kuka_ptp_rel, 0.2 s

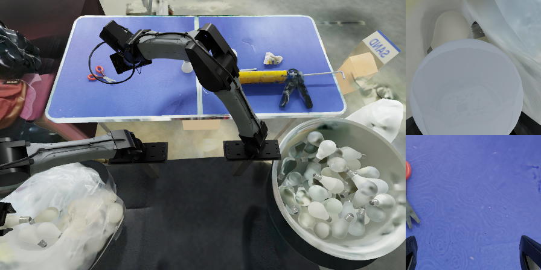R joints 59 127 104 -30 19 27, 343 245 325, 58 31 -75, 44 -90 -4, 86. L joints 116 146 113 -54 1 20, -214 649 159, -1 4 -100, 99 12 0, 54. Camera -256 1 938, 41 -4 -91, -4 -100 2

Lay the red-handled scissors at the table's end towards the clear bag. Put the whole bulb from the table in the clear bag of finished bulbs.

R: PTP_REL {A1 -3.12, A2 -3.66, A3 -4.77, A4 -2.47, A5 3.43, A6 7.36}
R: GRIP(86.2)
L: PTP_REL {A1 0.24, A2 5.52, A3 -0.84, A4 6.45, A5 -0.05, A6 0.20}
L: GRIP(49.1)
